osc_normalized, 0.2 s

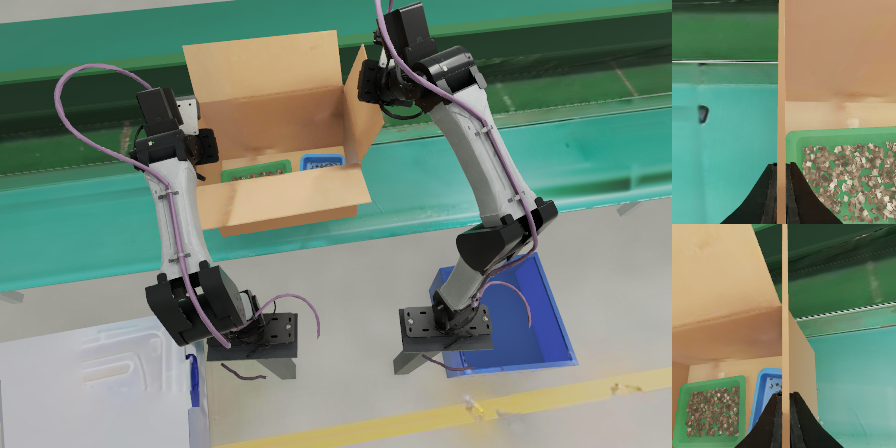R 373 -52 396, 68 28 -68, 7 -94 -32, 3. L 334 310 285, 67 9 -74, 13 -99 0, 3. Camera -197 33 920, 46 -1 -89, -4 -100 -1

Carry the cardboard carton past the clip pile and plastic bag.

[0.003, -0.129, 0.004, -0.065, -0.005, -0.005, 1.00, 0.022, -0.152, 0.009, -0.006, -0.013, -0.004, 1.00]
